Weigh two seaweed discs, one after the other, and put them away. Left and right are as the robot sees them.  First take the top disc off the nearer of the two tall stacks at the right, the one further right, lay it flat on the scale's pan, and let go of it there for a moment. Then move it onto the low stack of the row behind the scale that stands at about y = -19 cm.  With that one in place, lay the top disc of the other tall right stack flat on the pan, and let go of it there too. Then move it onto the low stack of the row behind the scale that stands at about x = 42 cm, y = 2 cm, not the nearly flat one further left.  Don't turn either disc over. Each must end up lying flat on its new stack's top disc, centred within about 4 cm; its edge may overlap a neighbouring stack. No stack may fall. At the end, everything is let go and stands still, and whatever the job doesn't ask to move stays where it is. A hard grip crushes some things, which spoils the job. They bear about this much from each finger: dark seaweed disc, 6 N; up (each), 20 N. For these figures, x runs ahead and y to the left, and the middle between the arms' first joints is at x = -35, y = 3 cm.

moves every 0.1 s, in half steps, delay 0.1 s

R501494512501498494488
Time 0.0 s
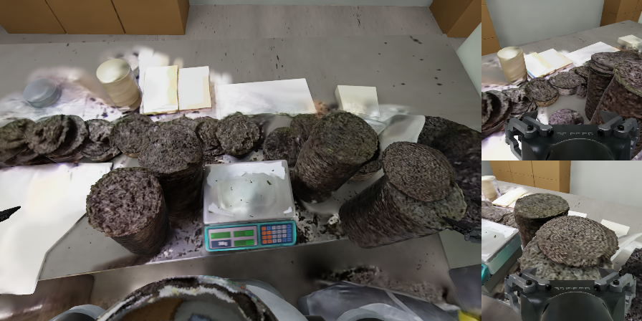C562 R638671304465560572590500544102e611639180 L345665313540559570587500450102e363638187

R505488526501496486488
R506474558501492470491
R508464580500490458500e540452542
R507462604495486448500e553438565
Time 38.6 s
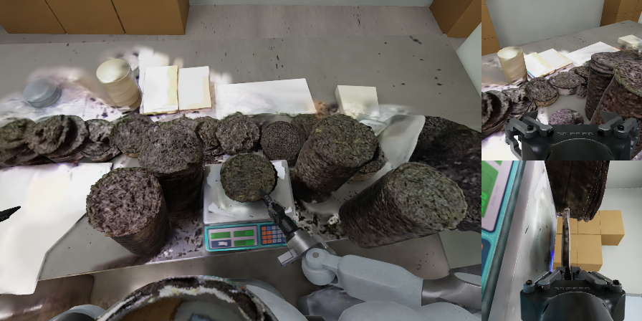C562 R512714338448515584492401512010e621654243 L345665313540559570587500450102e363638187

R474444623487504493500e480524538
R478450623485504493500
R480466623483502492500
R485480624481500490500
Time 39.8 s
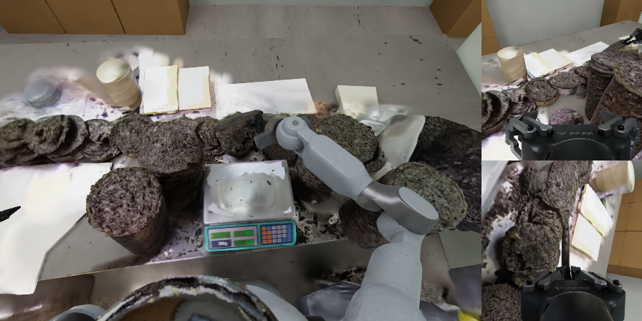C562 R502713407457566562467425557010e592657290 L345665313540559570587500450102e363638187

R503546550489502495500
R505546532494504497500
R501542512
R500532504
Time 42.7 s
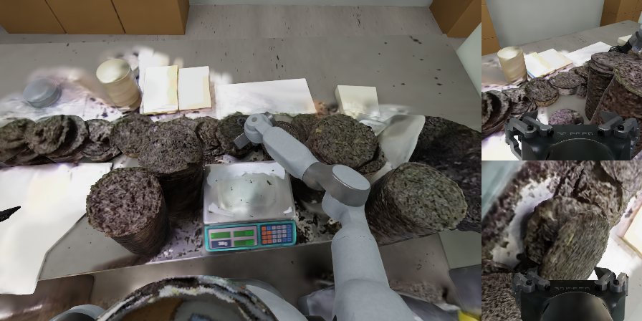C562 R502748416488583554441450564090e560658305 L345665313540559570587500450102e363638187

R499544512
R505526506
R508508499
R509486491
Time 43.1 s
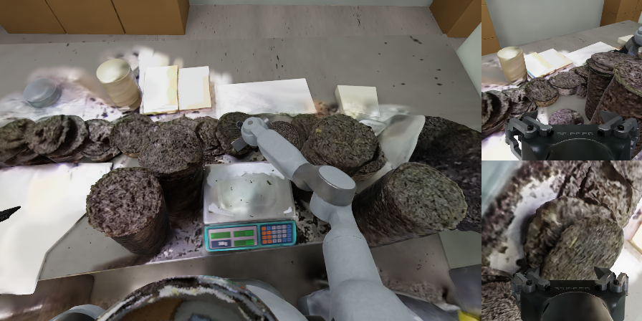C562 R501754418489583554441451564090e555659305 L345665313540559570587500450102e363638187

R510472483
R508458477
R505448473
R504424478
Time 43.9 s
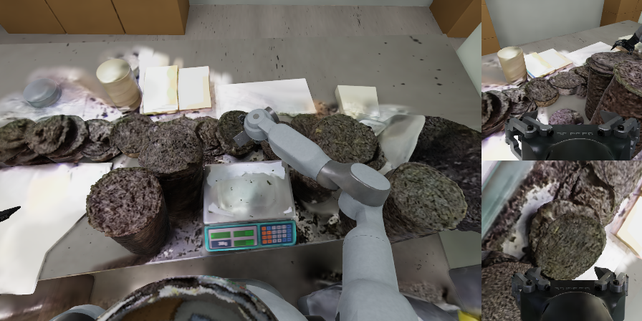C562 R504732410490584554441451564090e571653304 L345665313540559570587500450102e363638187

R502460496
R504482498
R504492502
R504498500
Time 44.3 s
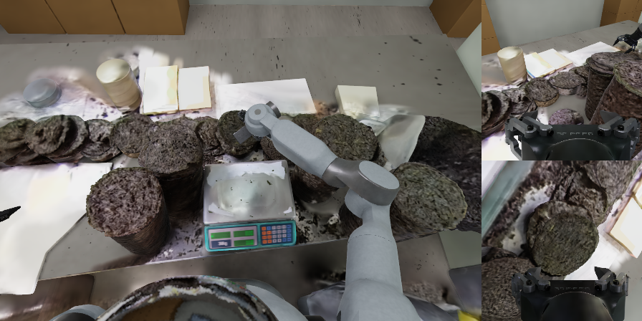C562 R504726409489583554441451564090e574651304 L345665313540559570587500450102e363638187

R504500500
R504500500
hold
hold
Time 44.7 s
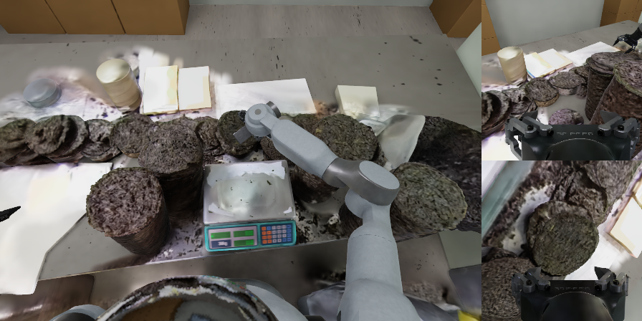C562 R504725409489583554441451564090e574651304 L345665313540559570587500450102e363638187

hold
hold
hold
hold
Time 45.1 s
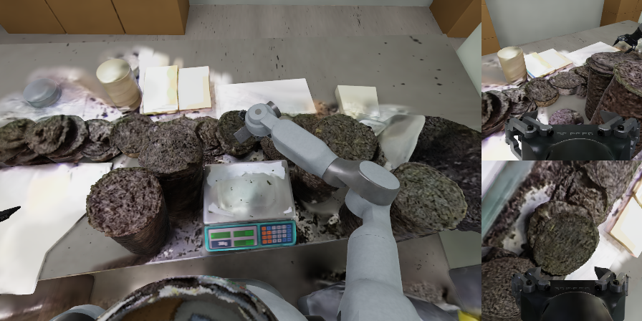C562 R504725409489584554441451564090e574651304 L345665313540559570587500450102e363638187

hold
hold
hold
hold
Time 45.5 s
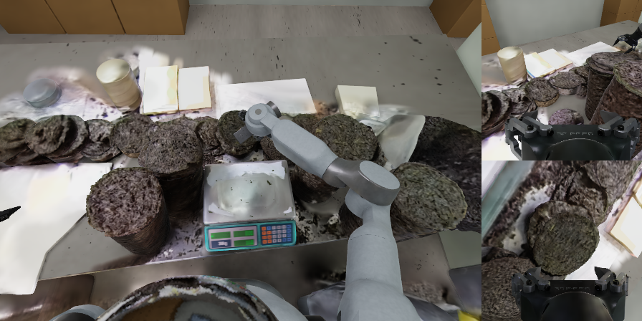C562 R504725409489584554441451564090e574651304 L345665313540559570587500450102e363638187

done
